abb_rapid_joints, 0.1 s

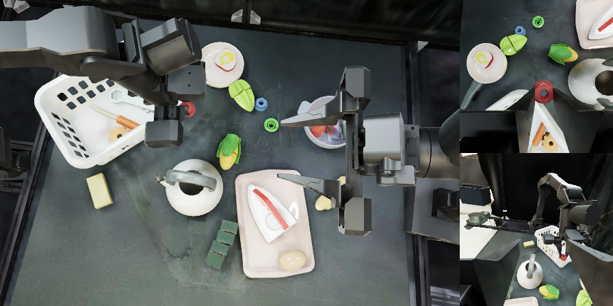R joints 8 67 54 0 0 -7, -2 -72 342, -1 98 -22, 99 3 12, 60. L joints 10 99 85 -55 0 14, 124 94 149, 11 -34 -94, -99 -9 -8, 20. Camera -115 -6 712, 27 1 -96, 10 -100 2
T_ROB_R: MoveAbsJ [8.3,66.5,54.2,-0.3,-0.5,-6.8], vmax, fine, tool0;
T_ROB_R: g_MoveTo 60.4;
T_ROB_L: MoveAbsJ [9.7,99.3,85.1,-55.0,0.2,14.1], vmax, fine, tool0;
T_ROB_L: g_MoveTo 20.1;

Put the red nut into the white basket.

T_ROB_R: g_MoveTo 60.1;
T_ROB_L: MoveAbsJ [10.7,85.1,71.0,-54.0,-1.1,15.7], vmax, fine, tool0;
T_ROB_L: g_MoveTo 4.0;
